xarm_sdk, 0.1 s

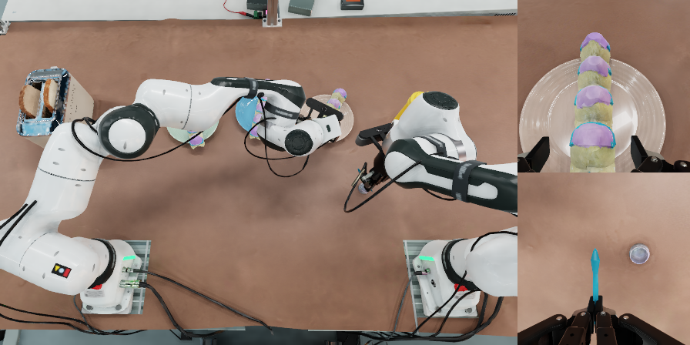R 210 -276 152, -24 14 -96, 35 -91 -22, 4. L 466 -167 53, 54 -33 -77, -51 -86 0, 88. Camera -42 33 1046, 32 2 -95, 0 -100 -2
right.set_servo_cartesian([210.2, -276.4, 152.4, -167.0, 9.9, 23.2])
right.set_gripper_position(43)
left.set_servo_cartesian([465.8, -167.1, 53.2, 179.8, -39.4, -30.7])
left.set_gripper_position(839)

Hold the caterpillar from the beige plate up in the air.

right.set_servo_cartesian([210.3, -276.3, 152.5, -167.1, 9.8, 23.2])
right.set_gripper_position(1)
left.set_servo_cartesian([469.3, -172.0, 45.0, 180.0, -41.6, -30.8])
left.set_gripper_position(848)
